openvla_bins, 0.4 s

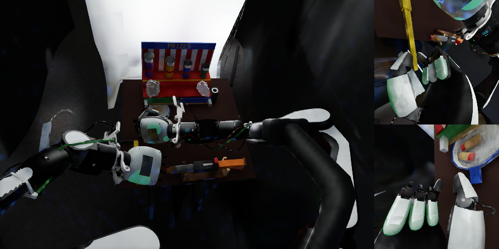R -126 -13 886, -23 21 95, 95 -14 27, 30, tips 45 100 69, 47 46 73, 21 76 6, 35 73 -11, 48 72 -25. L -142 144 712, -20 66 72, 97 5 22, 9, tips 31 -88 70, 31 -52 72, 20 -73 13, 36 -71 1, 49 -73 -16. Camera 800, 13 -54 -83

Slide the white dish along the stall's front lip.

144 137 127 116 128 121 95 128 128 128 128 128 128 128 128 128 128 128 128 128 128 128 128 128 128 128 128 128 0 128 128 128 128 128 128 128 128 128 128 128 128 128 128 128
